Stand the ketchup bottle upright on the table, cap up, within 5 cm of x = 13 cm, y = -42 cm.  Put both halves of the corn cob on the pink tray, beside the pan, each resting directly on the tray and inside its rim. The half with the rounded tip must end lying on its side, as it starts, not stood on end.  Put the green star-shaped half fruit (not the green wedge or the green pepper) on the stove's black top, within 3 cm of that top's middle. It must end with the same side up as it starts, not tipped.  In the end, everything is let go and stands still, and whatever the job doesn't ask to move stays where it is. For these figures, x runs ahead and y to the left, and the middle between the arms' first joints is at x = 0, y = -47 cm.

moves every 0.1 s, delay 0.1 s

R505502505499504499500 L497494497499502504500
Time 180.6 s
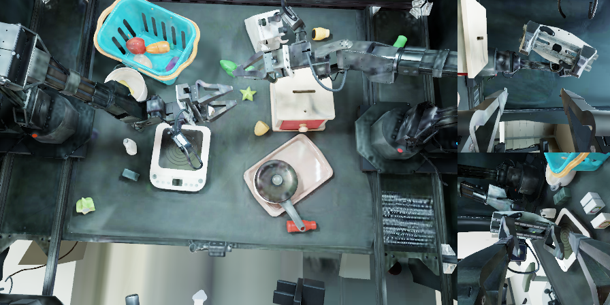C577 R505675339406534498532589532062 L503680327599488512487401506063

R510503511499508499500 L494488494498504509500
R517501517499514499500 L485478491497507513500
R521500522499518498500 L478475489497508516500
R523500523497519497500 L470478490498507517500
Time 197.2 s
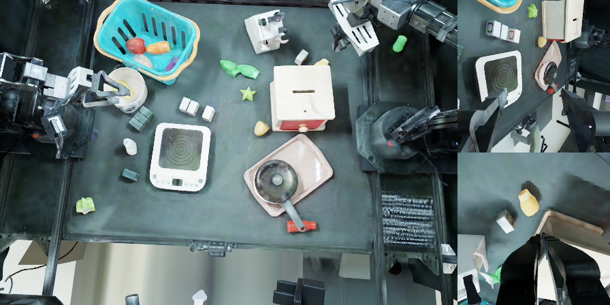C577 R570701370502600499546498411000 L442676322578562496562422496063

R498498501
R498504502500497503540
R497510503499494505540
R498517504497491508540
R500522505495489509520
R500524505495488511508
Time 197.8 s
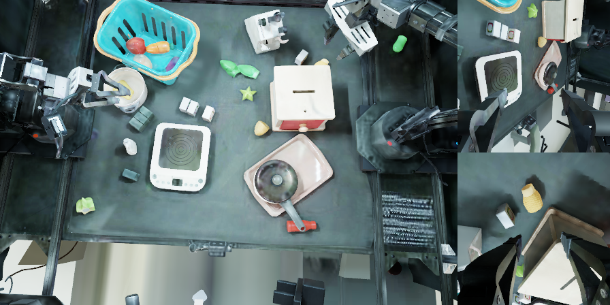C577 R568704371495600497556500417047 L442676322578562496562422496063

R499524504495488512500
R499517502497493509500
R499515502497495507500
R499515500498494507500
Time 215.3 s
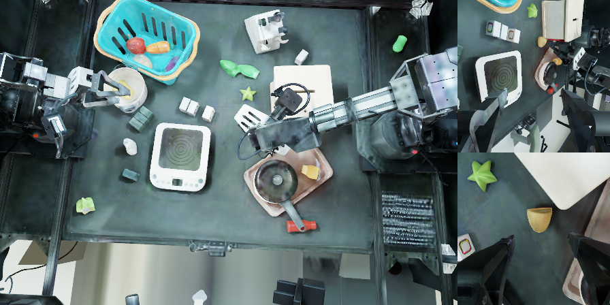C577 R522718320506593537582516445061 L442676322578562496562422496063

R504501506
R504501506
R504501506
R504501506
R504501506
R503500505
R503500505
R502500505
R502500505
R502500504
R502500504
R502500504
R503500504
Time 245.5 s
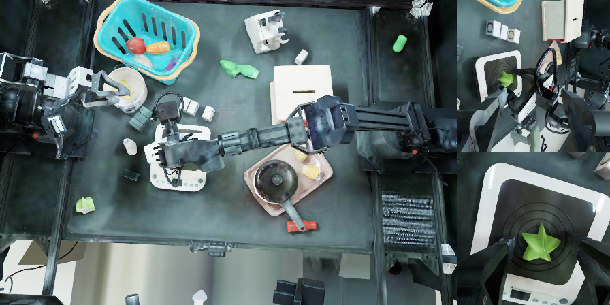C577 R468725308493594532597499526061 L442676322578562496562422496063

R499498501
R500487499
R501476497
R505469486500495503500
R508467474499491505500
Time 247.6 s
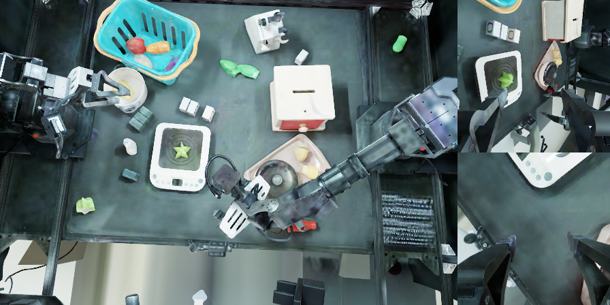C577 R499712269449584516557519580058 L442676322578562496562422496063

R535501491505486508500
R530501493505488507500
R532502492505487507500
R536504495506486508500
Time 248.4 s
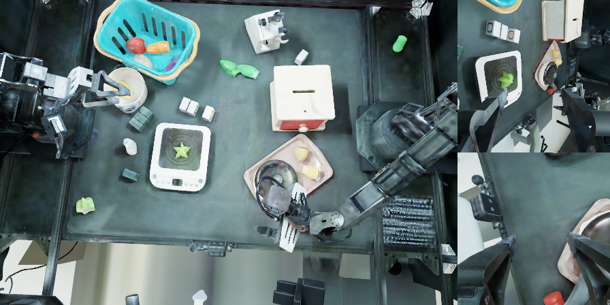C577 R521712262430571506527519594058 L442676322578562496562422496063

R535506498508488507500
R537506501509488508500
R536506501509489508500
R537507500509490508500
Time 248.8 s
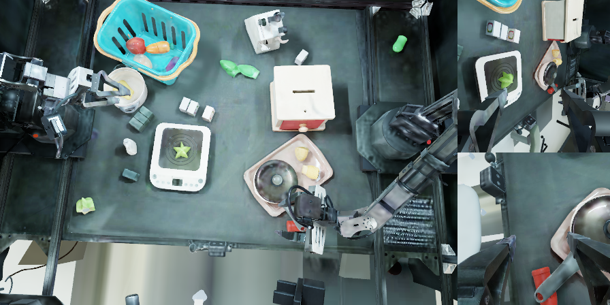C577 R533712260423564500512514598058 L442676322578562496562422496063

R538508501509490509500
R539508501509490509500
R526507503507493506500
R521507504507495504500
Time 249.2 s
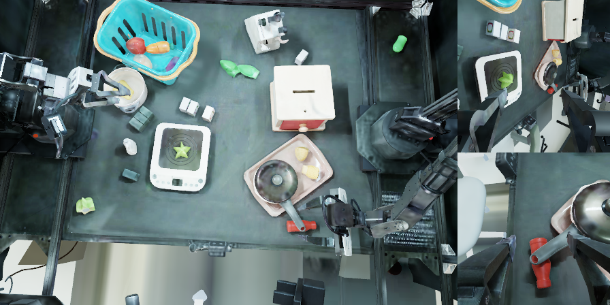C577 R546713257417556494498508600058 L442676322578562496562422496063

R518508507507497504500
R521509504506497504500
R519510505506497504500
R515510506506498503500
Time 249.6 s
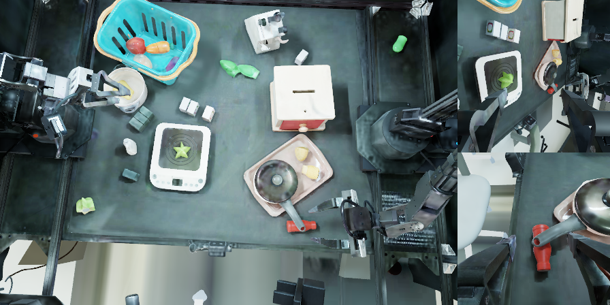C577 R552713256415551491493504600058 L442676322578562496562422496063

R509509508506499502500
R505511508505500501500
R503514508505500501500
R503515508505500501500
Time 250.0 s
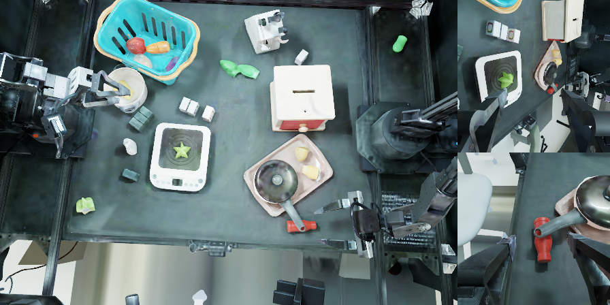C577 R556714256414549491491502600058 L442676322578562496562422496063

R503515508505499502500
R503515507505499502500
R502512507505499501500
R501509507504500501500
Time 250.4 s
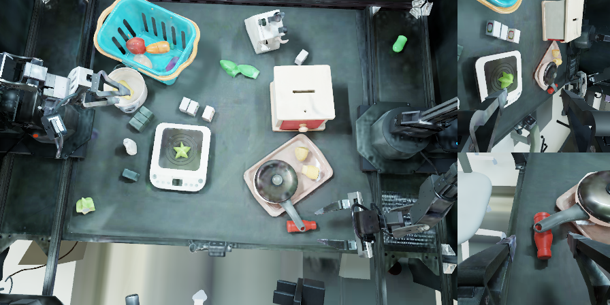C577 R556716256413548490490501599058 L442676322578562496562422496063

R501507508504500500500
R501507508504500500500
R501507508504500500500
R501507508504500500500
R501506508504500500500
R501507508504500500500
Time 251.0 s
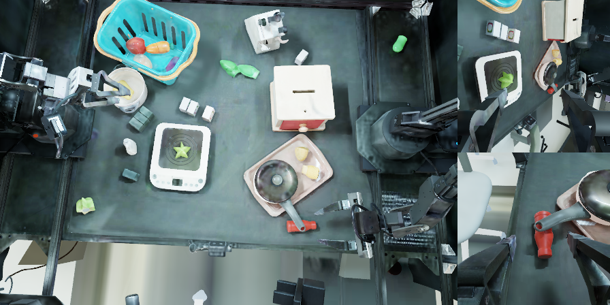C577 R557717256413548490490501599058 L442676322578562496562422496063

R500505507503500500500
R500505507503500500500
R500505506503500500500
R500504506
R500504506
R500504506
R500504506
R500504506
R499503504
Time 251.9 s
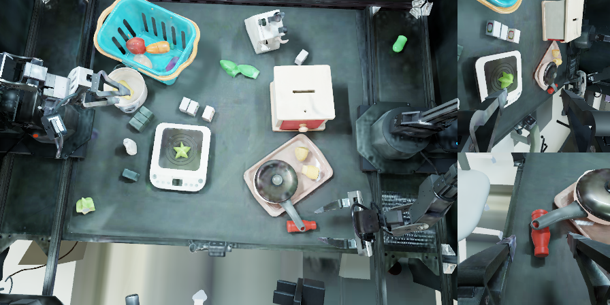C577 R557718257413549491489500599058 L442676322578562496562422496063

R499503504
R500503504
R499503504
R499503504
R500503504
R499503504
R499503503
R500503504
R495509503502502501500
R491516502502503500500
R487519501
R485518500
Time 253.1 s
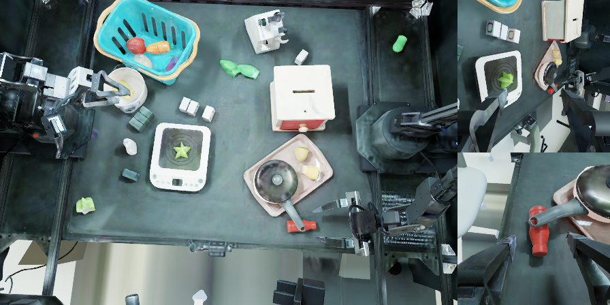C577 R556721257413549493490497599058 L442676322578562496562422496063

R487516499
R489513499
R492509499
R493508500
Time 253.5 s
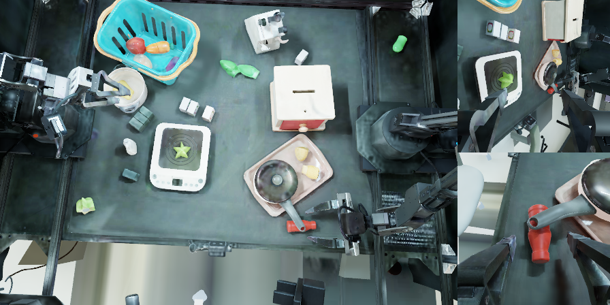C577 R552726257413549493491497600058 L442676322578562496562422496063

R493507500
R493508500
R492508500
R492507501
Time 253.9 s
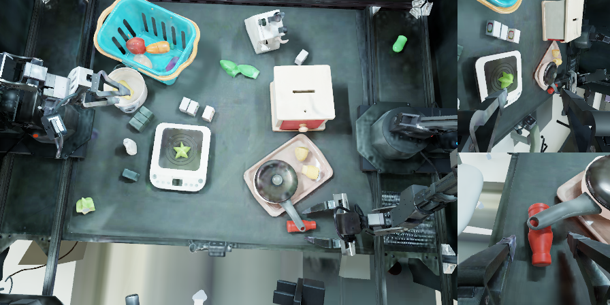C577 R551729256413549493490497599058 L442676322578562496562422496063

R494505501
R496503501
R497501501
R498500500
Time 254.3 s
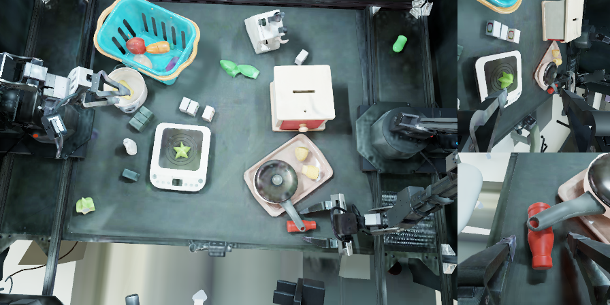C577 R550730256413549493490497599058 L442676322578562496562422496063

R497500501
R497500501
R497500501
R498500501
R498500501
R498501501
R498501501
R498501501
R498500502
R498500502
R498500501
R498500501
hold
R497500501
R495500501
R496500501500501501495
R497501501500500501495
R499500500500500500492
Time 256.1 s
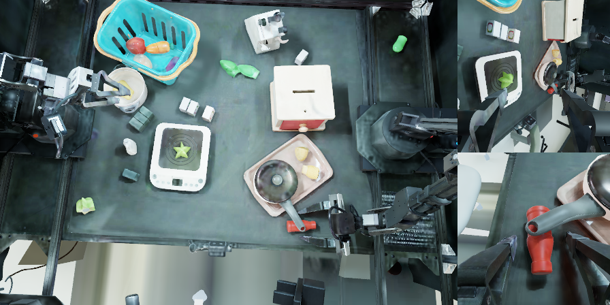C577 R549730257413549494491497600055 L442676322578562496562422496063

R499500500500500500492
R499499500500500500492
R499499500500500500492
R499499500500500500492
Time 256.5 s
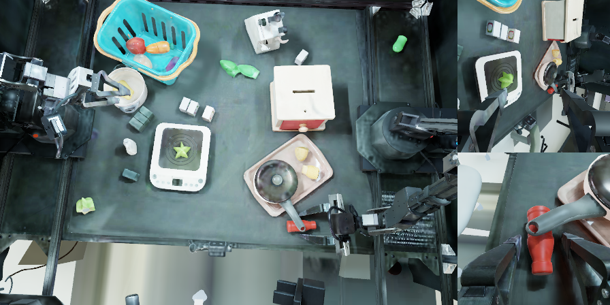C577 R549731257413549494491498600044 L442676322578562496562422496063

R499499500500500500492
R499499500500500500492
R499499499500500500492
R499499499500500500492
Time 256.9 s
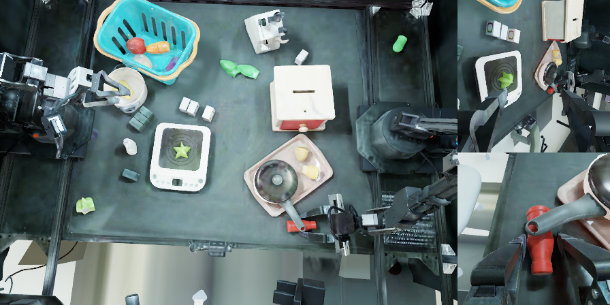C577 R548731257413549494491498600032 L442676322578562496562422496063

R499499500500500501492
R499499500500500501492
R500499501500500500495
R500499500500500500495
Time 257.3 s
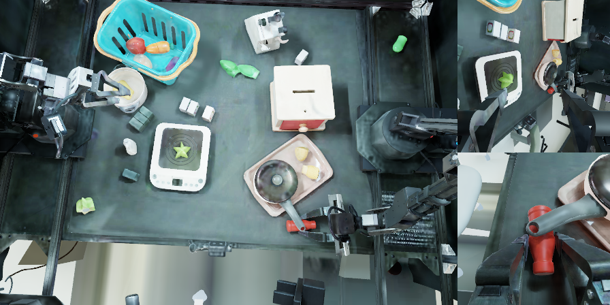C577 R548731256413549494491498600028 L442676322578562496562422496063

R503499501500500500506
R507499501
R513499501
R518498501
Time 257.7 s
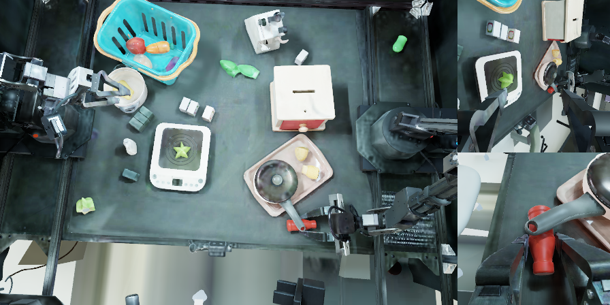C577 R549731257413549494492498600028 L442676322578562496562422496063

R521498502
R521498504
R520497504
R520498504
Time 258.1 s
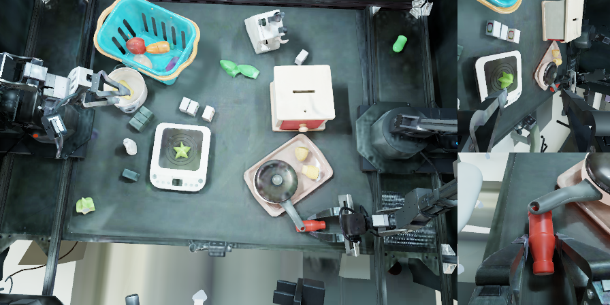C577 R555731256413549494492498600028 L442676322578562496562422496063

R519497504
R517497505
R516488505
R514479505502500500500
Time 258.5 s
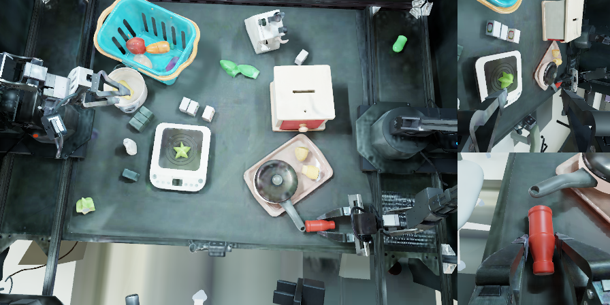C577 R561730257413549494492498600028 L442676322578562496562422496063

R511465502508498498500
R507456502513497496500
R498455504513497494500
R490458506513497493500
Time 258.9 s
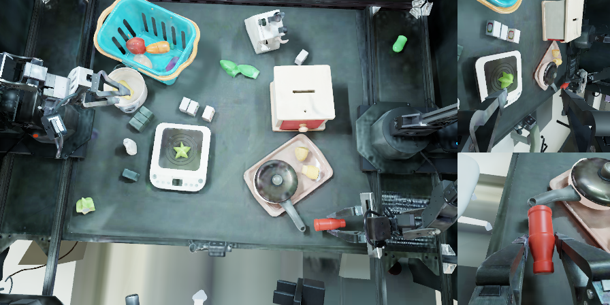C577 R565718258414552497488486598028 L442676322578562496562422496063

R479470516513497493500
R473479522513497492500
R477487519510498494500
R476491519510497494500
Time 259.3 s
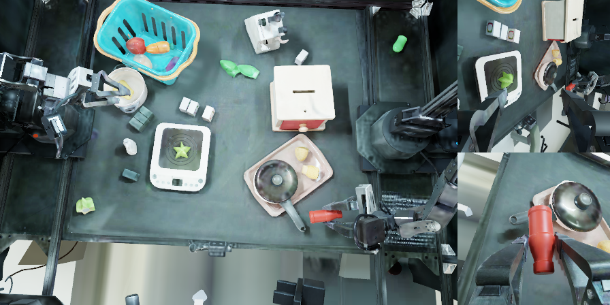C577 R558709264419559504482469593028 L442676322578562496562422496063

R474493520512495493500
R478494516508496494500
R477495517509496493500
R475496519512494492500
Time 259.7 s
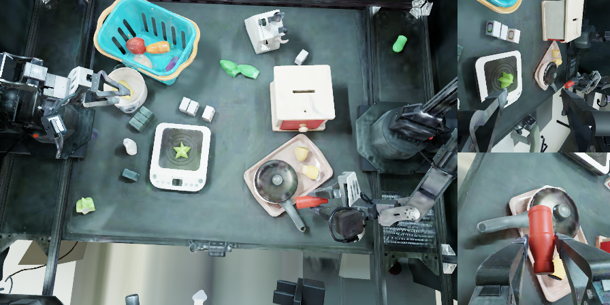C577 R550707272425565510474457586028 L442676322578562496562422496063

R478496515508496494500
R477496517508496494500
R475497518511493492500
R479496514507496494500
